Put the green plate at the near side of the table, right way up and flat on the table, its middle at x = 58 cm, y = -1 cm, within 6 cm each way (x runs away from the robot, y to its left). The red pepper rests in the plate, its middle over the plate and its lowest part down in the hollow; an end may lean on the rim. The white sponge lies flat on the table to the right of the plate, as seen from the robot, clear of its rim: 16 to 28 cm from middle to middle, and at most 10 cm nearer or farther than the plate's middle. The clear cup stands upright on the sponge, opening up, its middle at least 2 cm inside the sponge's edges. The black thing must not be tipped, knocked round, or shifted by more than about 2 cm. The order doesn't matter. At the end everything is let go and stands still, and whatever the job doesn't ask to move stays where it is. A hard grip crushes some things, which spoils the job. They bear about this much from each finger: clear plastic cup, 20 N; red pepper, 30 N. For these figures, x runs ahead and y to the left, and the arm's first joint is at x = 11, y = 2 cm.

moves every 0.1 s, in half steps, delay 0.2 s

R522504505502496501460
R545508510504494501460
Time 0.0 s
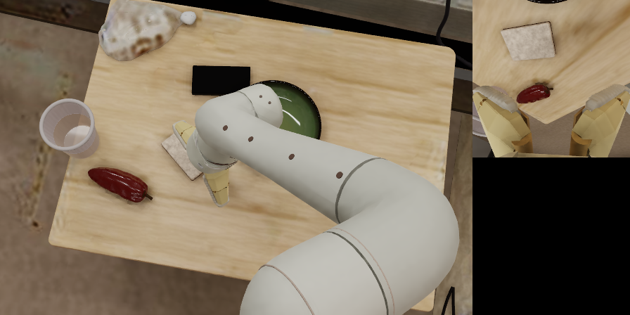C574 R475776325470596499549515414150e522643261

R588516516511486502460
R619520524517478504460
R644526528524474505460
R648528527526468504460
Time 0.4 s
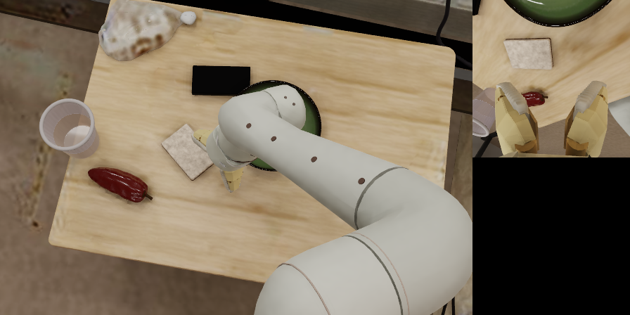C574 R490778329468595504560523423089e529647259

R649530529528468504472
R646532527528470504486
R639536525525474502500
R631540525521480501500
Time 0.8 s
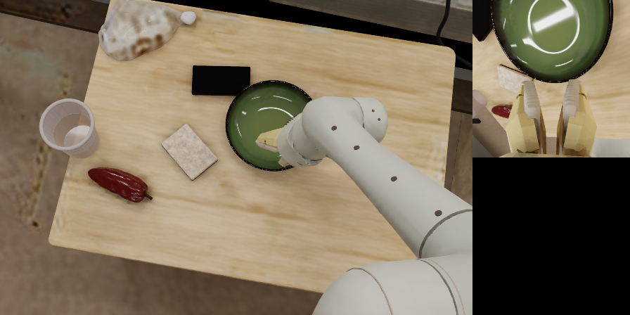C574 R518783335464592514577538448045e544656254

R589542520511490502500
R551540515
R520524506
R510510500
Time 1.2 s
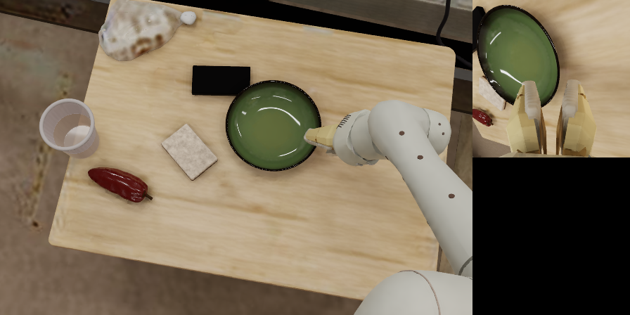C574 R536790340461590519581543460045e554666252

R504502499
R504502499
R503502497
R503500497
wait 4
R493516504
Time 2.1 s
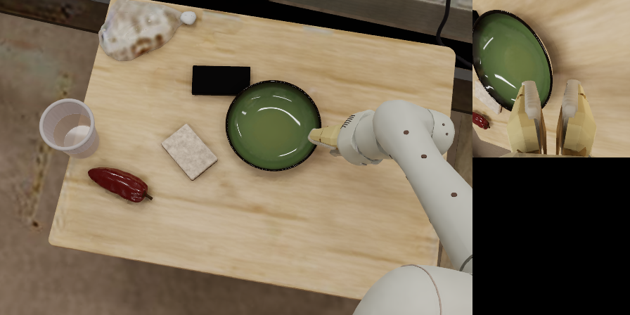C574 R537791340461590519581543460045e555669254

R488530509
R480544513
R477544516
R480534513
R486524509
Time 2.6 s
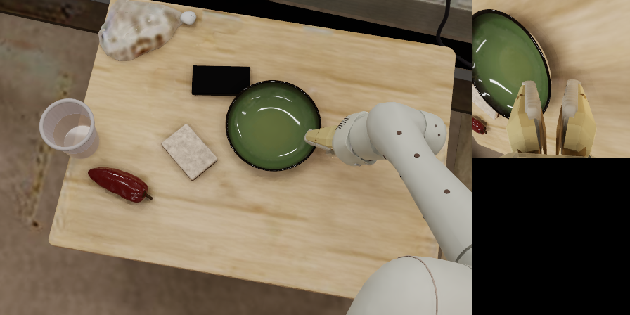C574 R535798342461590519580543459045e555672256

R493512506502498500460
R497504505502498500460
R497500503500500500470
R497500503500500500484
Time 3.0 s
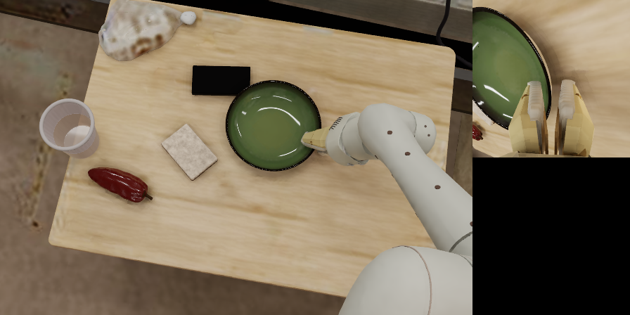C574 R534801343461590519581543460017e554674259

R497500503500500500484
R497500503500500500484
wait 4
R498482492
R495462487
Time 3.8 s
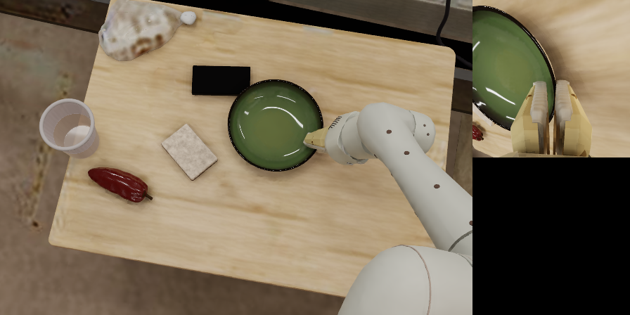C574 R533801343461590519581543460017e554673258

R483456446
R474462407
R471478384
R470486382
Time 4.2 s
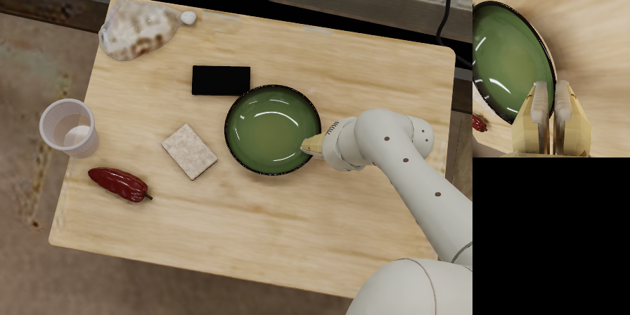C574 R529796333461590519581543460015e554666252

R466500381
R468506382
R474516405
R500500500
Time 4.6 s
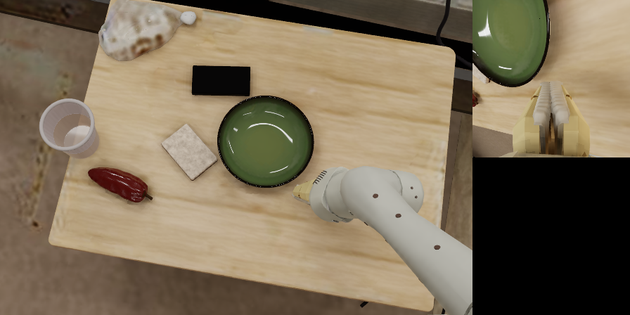C574 R522796309461590519581543460000e554658240

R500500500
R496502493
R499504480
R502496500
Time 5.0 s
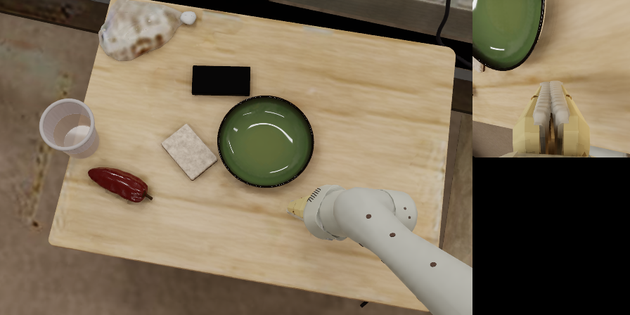C574 R521797305461590519581543460000e554656237

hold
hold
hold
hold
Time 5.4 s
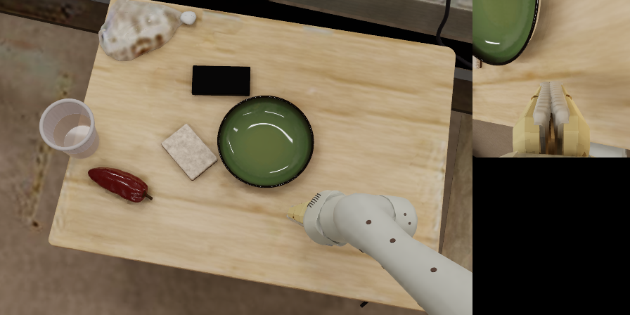C574 R521797305461590519581543460000e554656237

R508494517500500500540
R516488533500500500540
R534480566500500500534
R545476588500500500514
R548478602
R547484602
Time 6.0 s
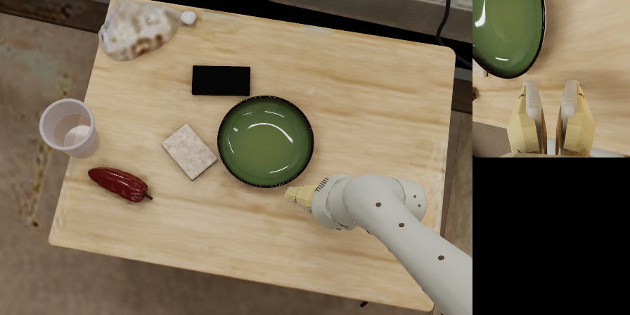C574 R527792317461590519581543460044e555659240

R528500576
R512514551
R503514520
R499506506
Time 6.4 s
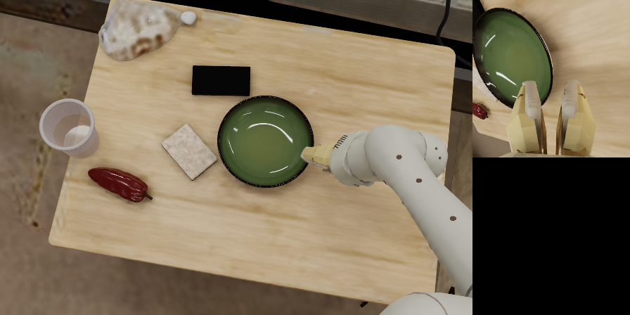C574 R534791332461590520581544460044e555664246

hold
hold
R495518503
R487532507
R481542507
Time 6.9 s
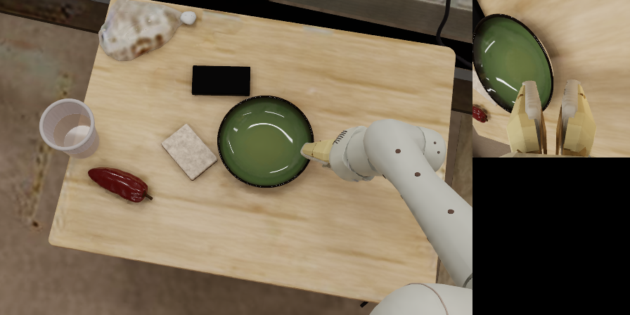C574 R533792333461590520581544460044e555666249

R479544507
R484538504
R488528501
R496514499500500500460
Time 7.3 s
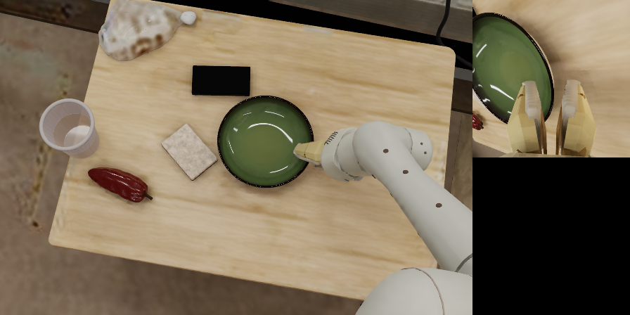C574 R529800335461590520581544460044e555669253

R498506500500500500460
R500502500500500500471
R500502500500500500484
R500502500500500500484
